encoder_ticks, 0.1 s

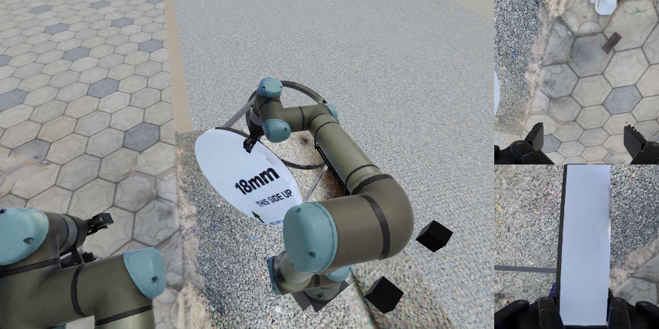R joints 67 -97 107 -110 -82 -45, 505 -278 585, 20 7 -98, -40 91 -1, 47. L joints 73 -127 113 -103 -81 -14, 372 318 727, 48 2 -88, 0 100 2, 88. Camera -69 118 1321, 53 -34 -77, -54 -84 0
2811,944,3268,797,1115,1530,47,2875,604,3330,871,1125,1886,88

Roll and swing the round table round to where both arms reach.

2826,961,3249,806,1105,1544,6,2875,604,3330,871,1125,1886,88
